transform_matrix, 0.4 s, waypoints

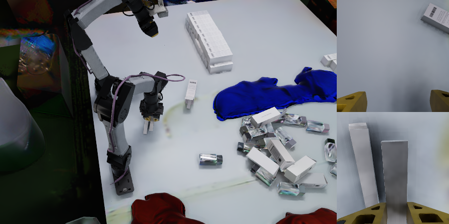R 185 -20 53, -1 0 -100, 92 -38 -1, 15. L 276 258 313, 44 0 -90, 1 -100 0, 50. Camera 38 -748 1086, 18 58 -80, 96 -29 0
right matrix: 0.383 0.924 -0.009 0.185 0.924 -0.383 -0.005 -0.020 -0.008 -0.007 -1.000 0.053; gripper: 0.015
left matrix: 0.898 0.009 0.440 0.276 0.010 -1.000 -0.001 0.258 0.440 0.005 -0.898 0.313; gripper: 0.050

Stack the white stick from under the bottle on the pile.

right matrix: 0.371 0.929 -0.008 0.183 0.929 -0.371 0.004 -0.019 0.000 -0.008 -1.000 0.056; gripper: 0.011
left matrix: 0.898 0.009 0.441 0.276 0.010 -1.000 0.000 0.258 0.441 0.004 -0.898 0.313
